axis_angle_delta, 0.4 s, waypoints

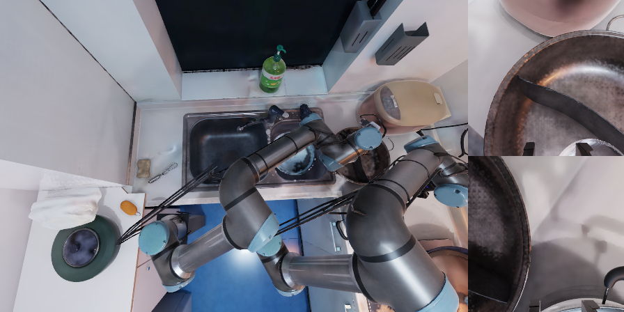R 209 -814 134, -5 15 -99, -76 -65 -6, 36. L 413 -646 137, 25 -38 -89, -74 -66 7, 36. Camera 112 -95 983, 27 1 -96, 1 -100 0

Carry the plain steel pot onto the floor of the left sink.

right position: -13.2 -2.5 1.0; rotation: 0.30 -0.19 0.93 18.7; gripper: 3.6
left position: -17.0 1.6 0.8; rotation: -0.50 0.09 0.86 17.3; gripper: 3.6
